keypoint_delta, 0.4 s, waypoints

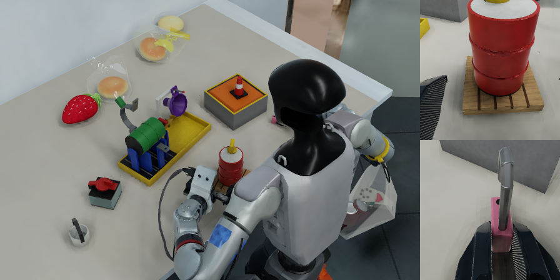R 209 1075 1129, -89 38 24, 26 1 96, 13. L 21 1010 844, 47 22 85, 88 -1 -48, 81. Camera 1089, 0 72 70, 100 0 0

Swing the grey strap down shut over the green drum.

R496487498503501510496501486 L488490504460500525528500483
